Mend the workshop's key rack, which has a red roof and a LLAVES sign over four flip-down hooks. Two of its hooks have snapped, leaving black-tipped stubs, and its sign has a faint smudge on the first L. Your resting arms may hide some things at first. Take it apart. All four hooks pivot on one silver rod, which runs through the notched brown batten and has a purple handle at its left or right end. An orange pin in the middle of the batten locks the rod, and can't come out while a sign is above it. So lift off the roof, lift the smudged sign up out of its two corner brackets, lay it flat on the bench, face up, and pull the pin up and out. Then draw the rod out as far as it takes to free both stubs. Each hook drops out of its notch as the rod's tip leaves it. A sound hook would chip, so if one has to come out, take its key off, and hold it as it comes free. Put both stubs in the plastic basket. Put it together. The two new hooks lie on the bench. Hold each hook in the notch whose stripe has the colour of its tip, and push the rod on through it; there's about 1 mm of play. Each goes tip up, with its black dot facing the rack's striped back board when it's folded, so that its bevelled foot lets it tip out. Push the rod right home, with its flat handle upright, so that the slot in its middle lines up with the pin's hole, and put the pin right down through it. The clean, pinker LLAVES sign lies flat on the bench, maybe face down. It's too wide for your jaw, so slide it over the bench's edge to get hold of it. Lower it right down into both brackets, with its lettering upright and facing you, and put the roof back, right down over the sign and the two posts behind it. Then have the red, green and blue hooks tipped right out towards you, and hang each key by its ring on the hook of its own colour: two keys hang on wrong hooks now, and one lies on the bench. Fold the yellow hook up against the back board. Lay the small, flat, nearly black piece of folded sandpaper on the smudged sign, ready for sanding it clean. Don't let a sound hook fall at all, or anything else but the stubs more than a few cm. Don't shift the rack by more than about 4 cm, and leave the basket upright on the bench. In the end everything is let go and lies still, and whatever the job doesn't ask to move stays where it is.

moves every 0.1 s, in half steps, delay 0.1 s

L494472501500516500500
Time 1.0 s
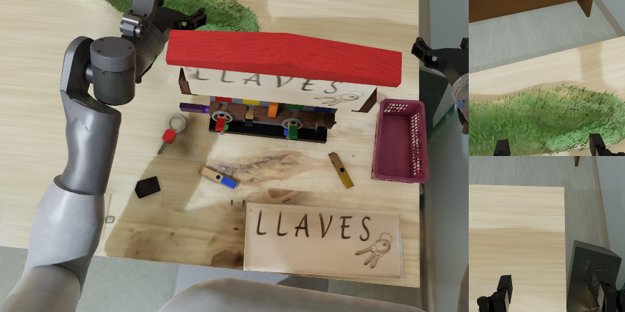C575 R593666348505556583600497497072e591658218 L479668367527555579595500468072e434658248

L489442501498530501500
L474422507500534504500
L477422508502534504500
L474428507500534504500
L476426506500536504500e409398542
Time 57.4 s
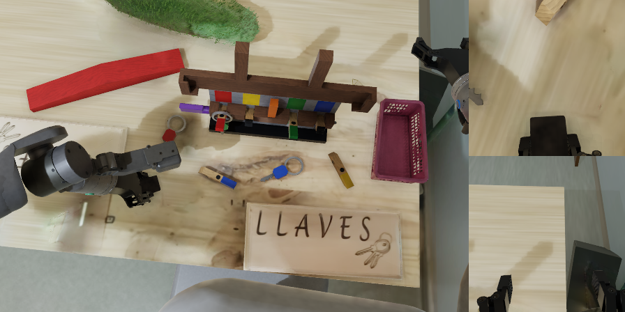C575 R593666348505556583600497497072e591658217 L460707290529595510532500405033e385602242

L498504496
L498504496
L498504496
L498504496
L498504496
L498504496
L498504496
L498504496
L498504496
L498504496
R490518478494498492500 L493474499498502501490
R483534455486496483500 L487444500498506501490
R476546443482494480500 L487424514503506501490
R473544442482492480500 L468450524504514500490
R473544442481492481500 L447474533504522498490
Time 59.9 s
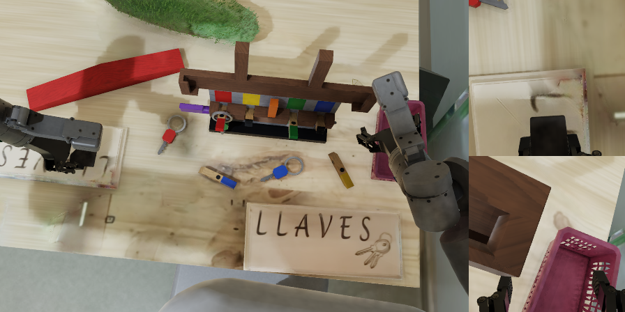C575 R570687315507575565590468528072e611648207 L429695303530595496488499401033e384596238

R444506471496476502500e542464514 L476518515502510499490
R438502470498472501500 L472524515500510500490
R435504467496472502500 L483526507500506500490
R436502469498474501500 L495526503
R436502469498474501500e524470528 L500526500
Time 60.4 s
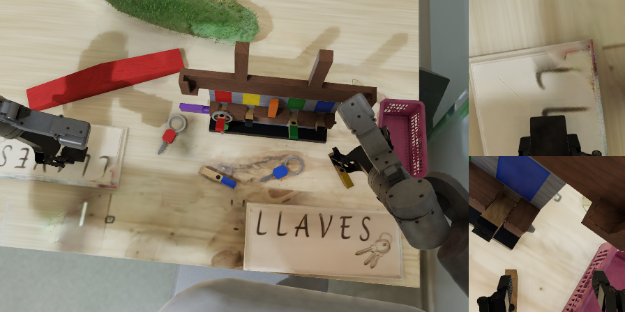C575 R555688308491577563582470548072e617641210 L424700305530595495482500402033e385598240

R436504469496472502500e525466534 L502516499498500501518
R437502470498472501500 L502504499500500500518
R437502470498474501500 L501502502500500500514
R500500500500500500500 L500500500
R500500500500500500500 L500500500
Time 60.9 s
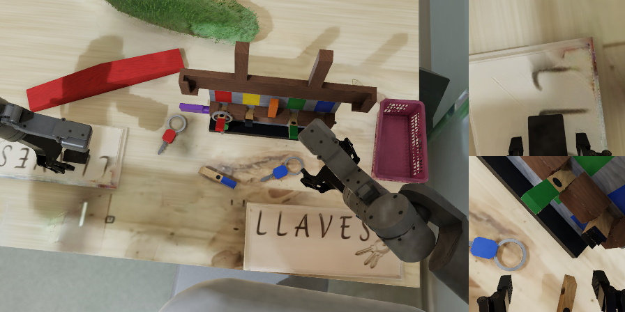C575 R542689302479578559573473563072e620637215 L424702305530595494482500402049e385599241

R495502496
R489502492
hold
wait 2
R478500489502488504500 L510472506499500498500
R459500479503478505500 L517444511499498494500
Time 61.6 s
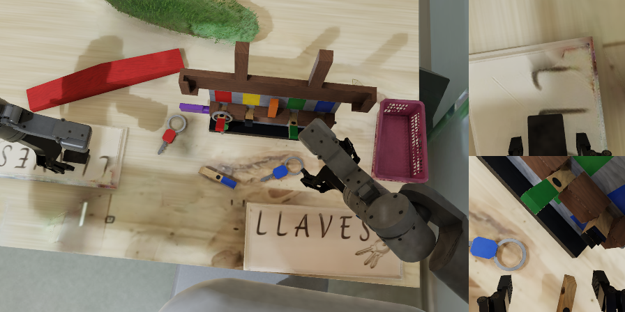C575 R540689301475578558571473566072e621636216 L424701304530595493482498402049e385599241

R459502474503474505500 L519428519501498493500
R460500476505474504500 L532446526500498491500
R463500477504476503500 L553460535501496486500
R458500477504476503500 L562468539499496482500
R476498488503484501500e507482517 L535480527499498489500
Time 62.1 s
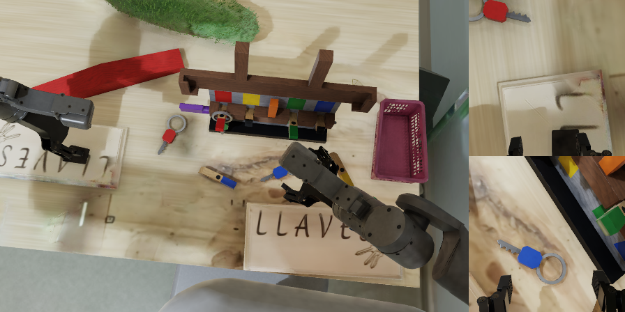C575 R528689294460575553555473579072e624631219 L435688310541591493484499401049e385599243

R484498491504484498500e507480521 L536480529499498489500
R483496493504480495500 L549474533499496485500
R477496492503476494500 L562468539499496482500
R486496499504486495500 L537480526499498489500
R489494501505486493500 L537480523499498489500
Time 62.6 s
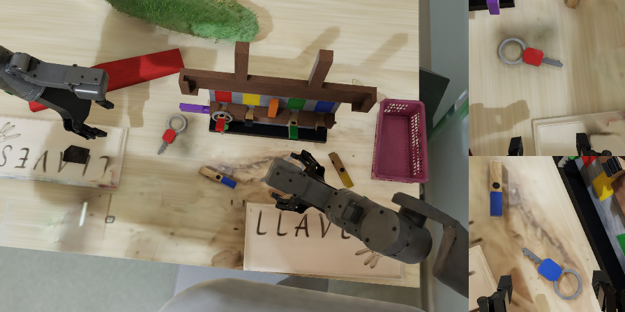C575 R524688292454574548541470586072e625627224 L446683317551586492486499401049e388604249

R488496499504480491500 L553476526500496487500
R487492500505478488500 L567472532499498482500
R493494504505486493500 L541482521501498488500
R493494504505486493500 L542488514500498491494
R495494503505482488500 L558488512499498489494
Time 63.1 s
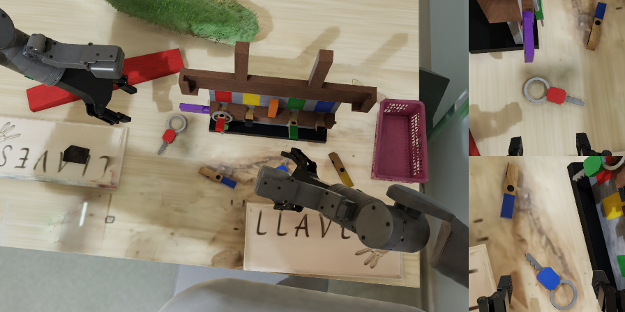C575 R521687292452576544524464590072e625624230 L457679322560580493489499401048e391607254

R492490506506480486500 L576486511499500485500
R495494507504488491500 L548490508500500491500e509498518
R497494506504488491500 L547494502500500491492e509496516
R498494505504482486500 L559496500500500491492
R496490509508480485500 L574498494499502489495
